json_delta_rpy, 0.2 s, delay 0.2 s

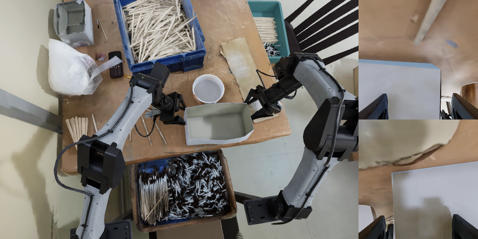R 356 -285 61, -23 65 -73, -97 -10 22, 61. L 377 -34 51, -27 -59 -76, 96 -24 -16, 60. Camera 150 12 760, 29 -4 -96, -15 -99 0

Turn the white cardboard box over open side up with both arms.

{"right": {"position": {"x": -0.6, "y": -0.8, "z": 0.0}, "rotation": {"roll": -0.2, "pitch": 0.4, "yaw": -0.1}}, "left": {"position": {"x": 2.3, "y": 2.7, "z": -1.6}, "rotation": {"roll": 0.7, "pitch": -0.4, "yaw": 0.2}, "grip": 0.61}}
